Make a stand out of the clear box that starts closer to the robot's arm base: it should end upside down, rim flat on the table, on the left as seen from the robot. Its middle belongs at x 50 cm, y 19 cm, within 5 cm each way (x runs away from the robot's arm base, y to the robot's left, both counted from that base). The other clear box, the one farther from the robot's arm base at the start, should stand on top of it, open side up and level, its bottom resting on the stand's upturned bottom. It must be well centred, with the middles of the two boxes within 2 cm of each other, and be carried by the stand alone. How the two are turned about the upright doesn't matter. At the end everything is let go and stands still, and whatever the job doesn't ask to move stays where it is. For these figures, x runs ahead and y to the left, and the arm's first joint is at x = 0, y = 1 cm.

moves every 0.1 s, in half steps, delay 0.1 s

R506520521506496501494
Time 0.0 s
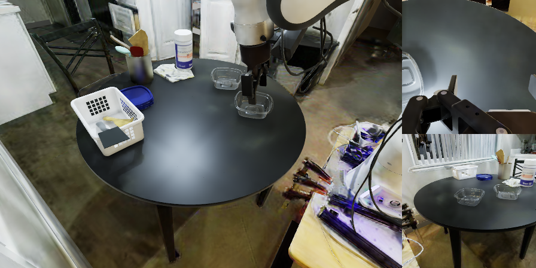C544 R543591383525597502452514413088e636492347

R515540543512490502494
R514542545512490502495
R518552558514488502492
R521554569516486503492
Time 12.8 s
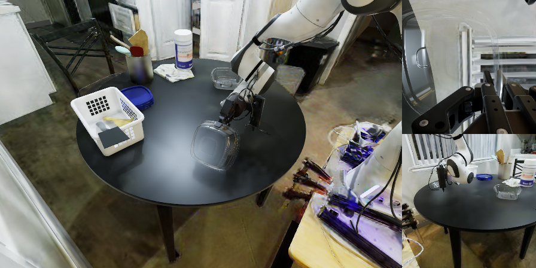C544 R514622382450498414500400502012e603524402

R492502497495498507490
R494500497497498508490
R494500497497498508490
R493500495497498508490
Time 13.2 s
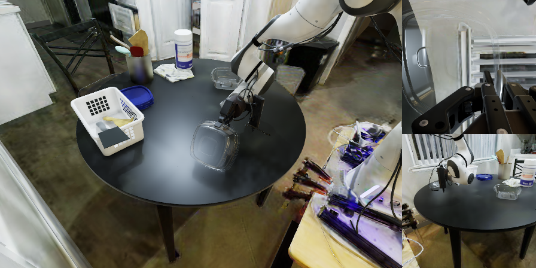C544 R514622383450497414501400503012e603525402

R493500495497498508490
R495500495497498508490
R495500495497498508490
R495500495497498508490
R498502500499498504514
R503504505500500500506
R513506520500500502508
R522504536497498504500
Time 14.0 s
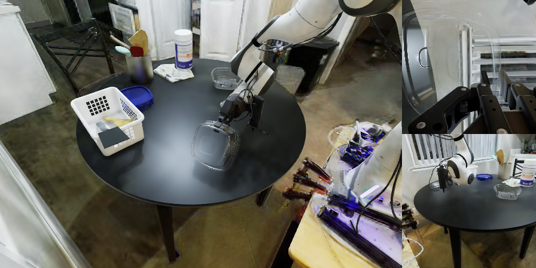C544 R514623383449498414500400503019e603525403

R530516550502498502505
R534526559506496501500
R535540557513496496511
R530546552520496491508
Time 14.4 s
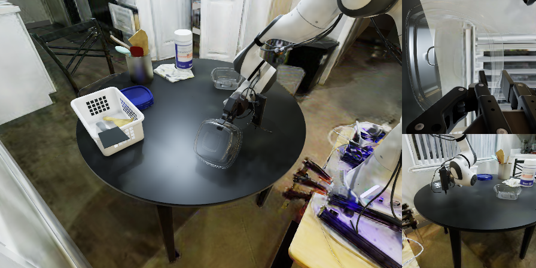C544 R518626389448500414499400501024e605526405

R525558545529494485519
R517554533535494484512
R512568524545494475528
R507556509545494475520
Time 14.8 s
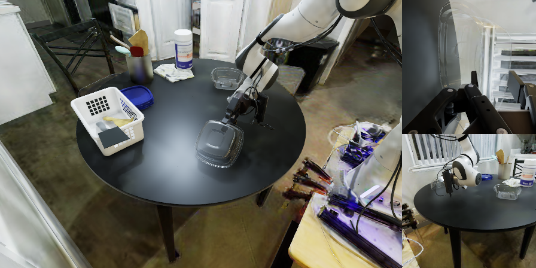C544 R522634396449514415492401488044e605526405

R502562498552496470533
R501556484550496470526
R502540476543496473523
R504530474536496478515
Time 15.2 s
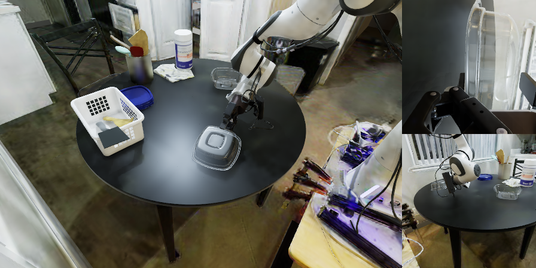C544 R521646399453541421480409465074e602523399

R507516481527496482506
R511508486520498487500
R518498503512498492500
R526494517507498495500
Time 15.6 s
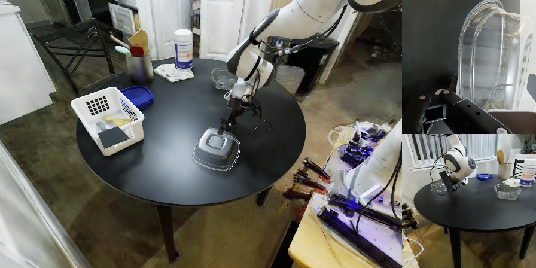C544 R520651397458554427473416453084e600519394

R535494534
R539492543
R542482550505498495500
R541474554507498493500
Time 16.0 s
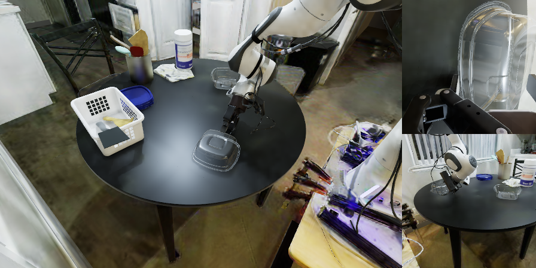C544 R524652402459558430471419449084e601518393

R536446551521498485488
R528418548530498481488
R519394542539498476477
R519380534545498473486
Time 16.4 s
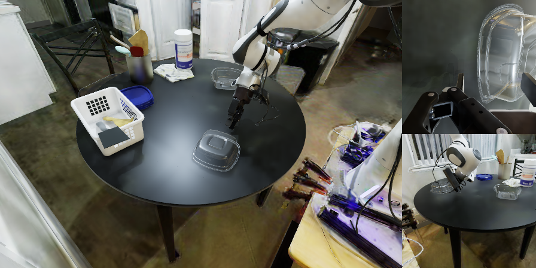C544 R530648413463568436466426441072e605514391

R518390523543500475479
R521404518541500477488
R519438505527500484492
R519466495514500490500
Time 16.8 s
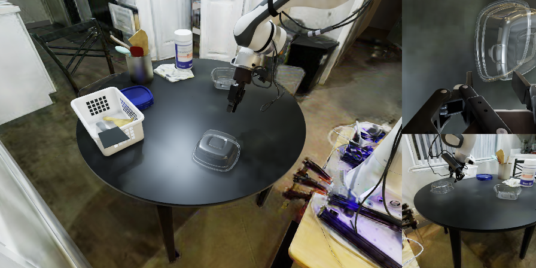C544 R531633420473584453459446427052e610505380

R516488489505500495500
R514500490
R510500490
R506498489
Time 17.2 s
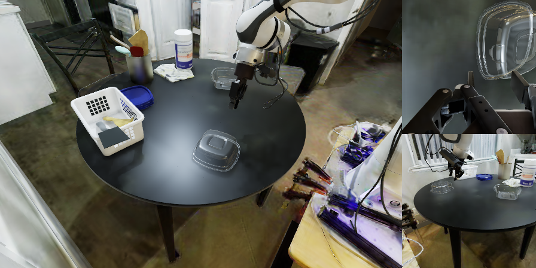C544 R532631420474586456457449425050e613502377

R504496490
R501494492
R503492496
R502494498
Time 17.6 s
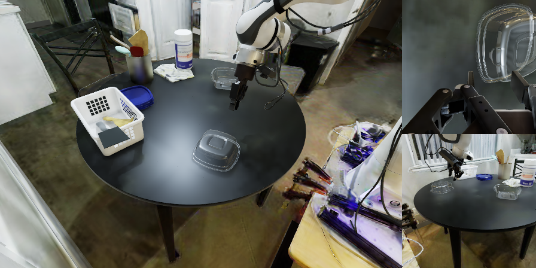C544 R533631419476587456457450425050e613502376

R502496500
hold
hold
hold
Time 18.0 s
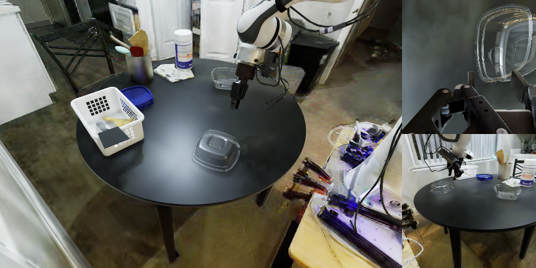C544 R533630419475587457457450425050e613502376

hold
R497504528511496496500
R495504554521494494500
R490506581530490489500
R484506595535490488500
R481508588530490489500
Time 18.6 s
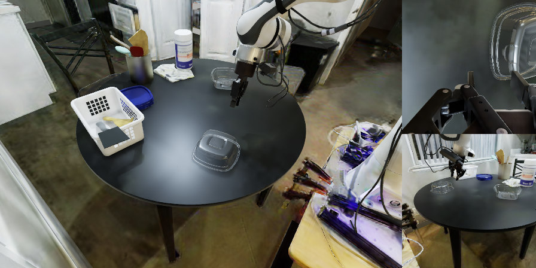C544 R534630426480592466458461418050e613502376

R478514592530490489500
R479520600533490487500
R480522594528490489500
R479524596531490487500
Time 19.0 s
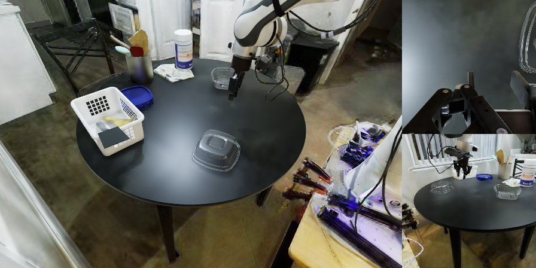C544 R534630439487597482461478411050e611503376

R478524602533490487500
R480524594531490487500
R479524596531490487500
R478524602533490485500
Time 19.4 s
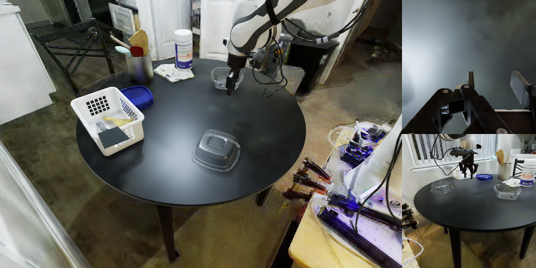C544 R533631450493600496464493407050e608505378

R479522596531490487500
R479522600531490487500
R480524604533490485500
R481524596531490487500
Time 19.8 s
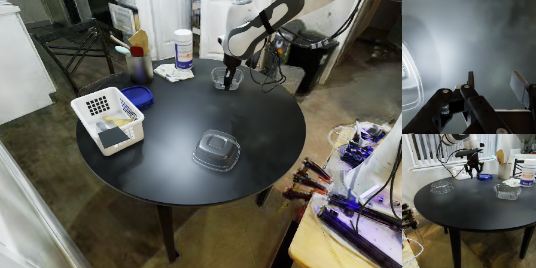C544 R532632464499599514470513405050e602509379

R481524600533490487500
R481524598533490487500
R483522597531490487500
R485522573522494490500
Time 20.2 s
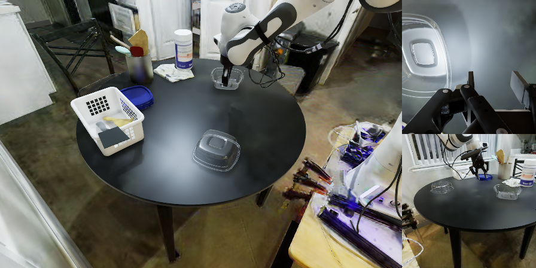C544 R531632477504595530476530408050e597513380

R485522564520494491500
R486520558518496491500
R488518557517496493500
R489518553516496493500
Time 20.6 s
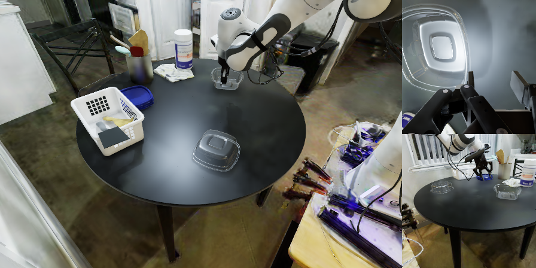C544 R530633484506592539480539410050e593517381

R490518547513496494500
R491516543511496494500
R489516539511498494500
R491516539511498494500
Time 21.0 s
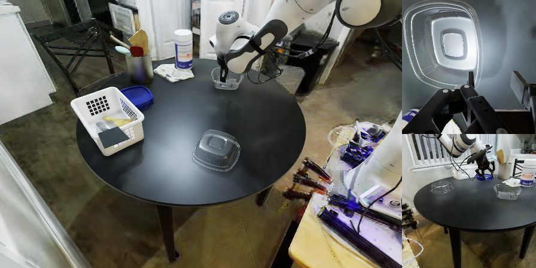C544 R529633489507589544483545412050e591519381

R490516537511498496500
R491518531509498495500
R494518525507498497500
R494516521
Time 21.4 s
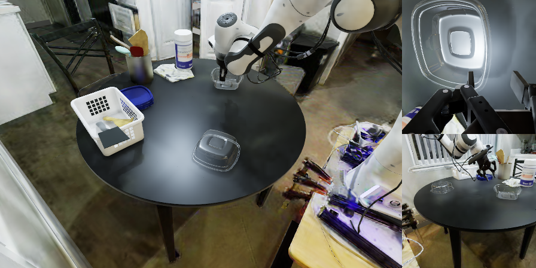C544 R529634492508588548485548414050e589521381

R495514519
R495514517
R495514517
R495514515
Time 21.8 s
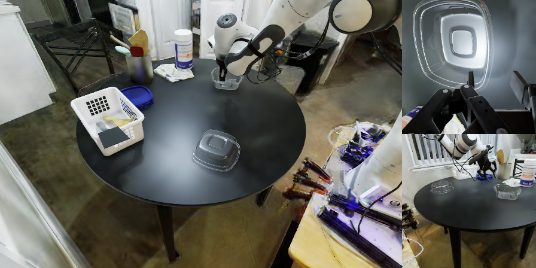C544 R529634493508587549485549414050e589522382

R496512511
R497506508
hold
hold
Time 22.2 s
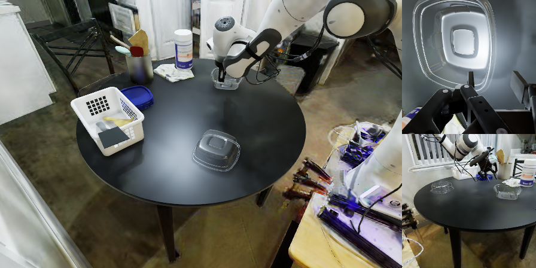C544 R528636494509586550486550415050e587524382

R502496498
R505498497
R505498497
R503498496
R503500496
R503500496
R503500496
R503500496
R503500494
R501500494
R501500494
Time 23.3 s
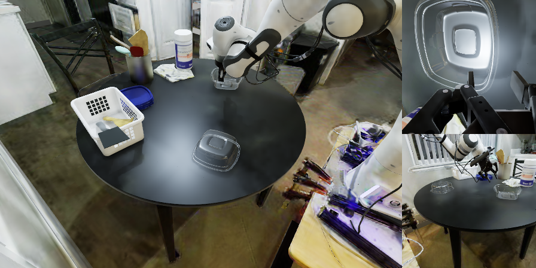C544 R528636495509586550485551415050e587524383

R501500494
R501500494
R501498494
R501498496
R499498496
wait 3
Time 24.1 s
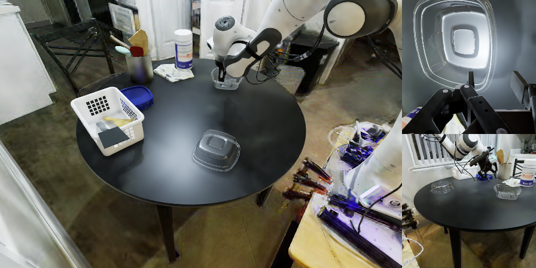C544 R528635494508587549485550415050e588523382

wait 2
R527510495500492500500
R555520487500484500500
R555520487500484500500
R544534504498488498500
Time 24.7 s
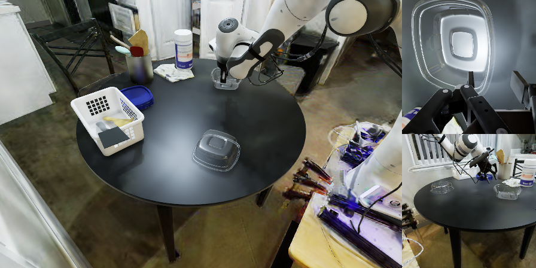C544 R530637494507586550487550415050e588523382

R525542519500492498500
R508538524
R499546530
R496550534
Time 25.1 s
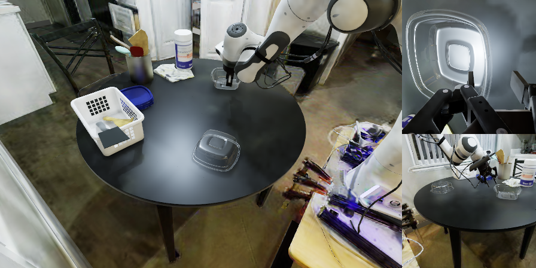C544 R536641494505587549490549414050e590522384

R493550537
R490540537
R488534536
R486530536
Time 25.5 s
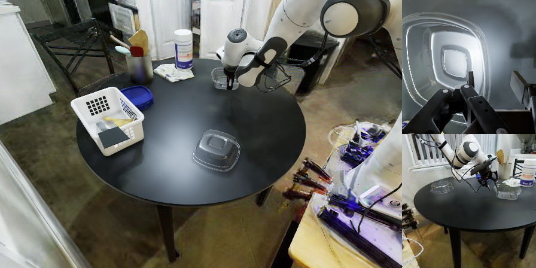C544 R538647495505587549490549413050e589525387

R486528534
R488528534
R488530532
R489524529
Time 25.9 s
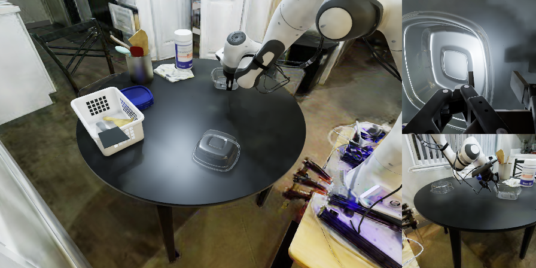C544 R537650497505587549490549413050e588528388

R489524529
R487524528
R487520526502498500480
R488518524502498500480
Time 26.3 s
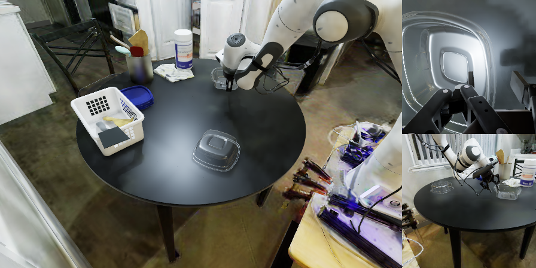C544 R538652499506587549490549413049e587529390

R488514522502498500482
R488512520502496498492
R489512518
R489512516
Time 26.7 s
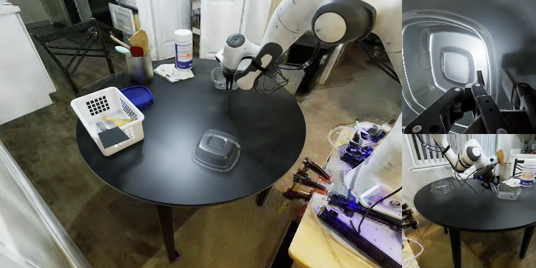C544 R537652499505587549491549414030e587530390

R492510513
R496506510
R499500506
R502496502
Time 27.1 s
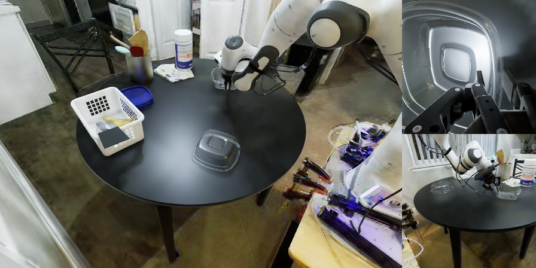C544 R536654501505587550492550414030e586533391

R504494499
R504494499500502500470
R505496497500502500470
R505496497500502500473
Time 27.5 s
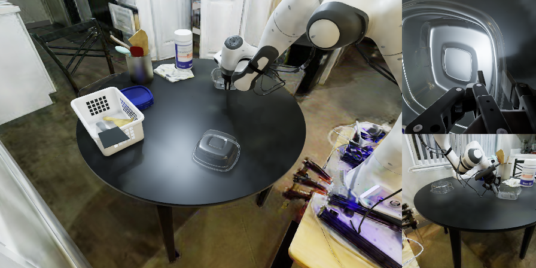C544 R536654502505587550492550414023e586533392

R503496496500500500482
R503496494500500500489
R503496494500500500489
R503498494500500500490
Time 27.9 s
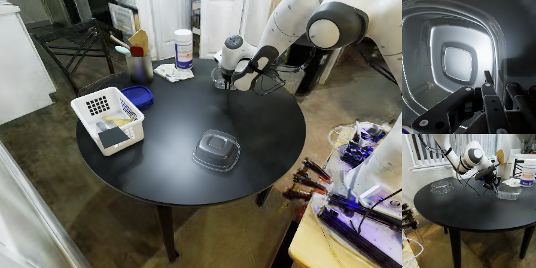C544 R536654502505587550492550414011e586533392

R503498494
R501498494
R501496494
R501496494
R503496496
R502498498
hold
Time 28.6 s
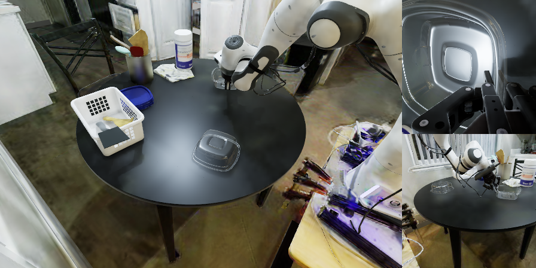C544 R536654501505587550492550414011e586533391

hold
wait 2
R498470489
R496442477
R492410450
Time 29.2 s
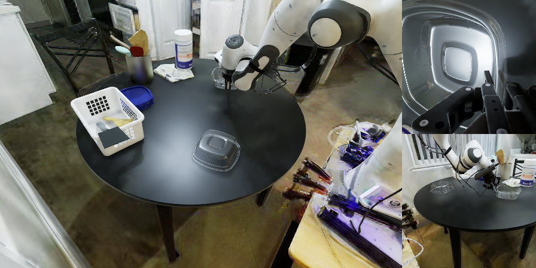C544 R536653501505586550492550414011e586531390

R491390423
R494402404
R500422394497500493490
R504440395497500493490
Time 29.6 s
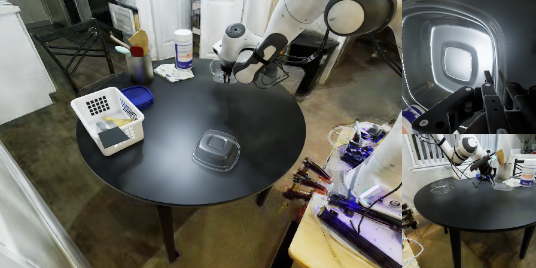C544 R532639493502586551492551414011e589522383

R508460398497502493490
R507470400499502494490
R505474401499502494490
R503480401499502494490
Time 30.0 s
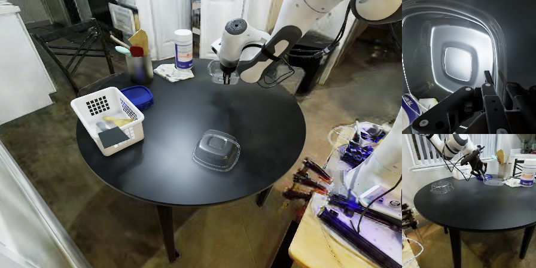C544 R530633478502586550493550414011e593514373

R501482403
R500484405
R500486407
R500488407
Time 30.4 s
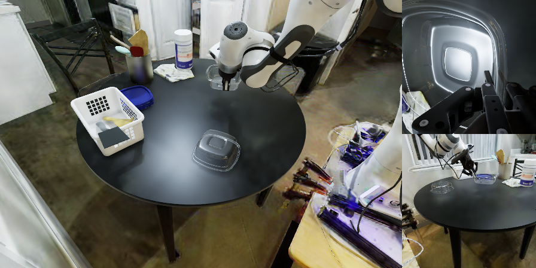C544 R527632462502587549494549413011e596509366

R500488409
R497486410
R497486412
R495484414
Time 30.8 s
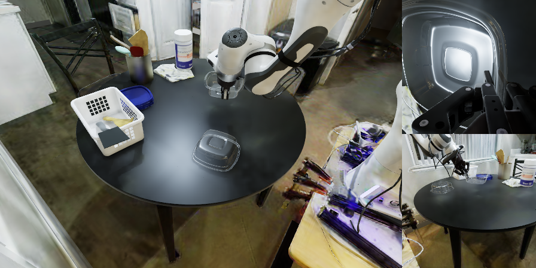C544 R525632447502587549494549413011e599506361

R495484414505502497490
R495484414
R494484416
R494484416505500495490
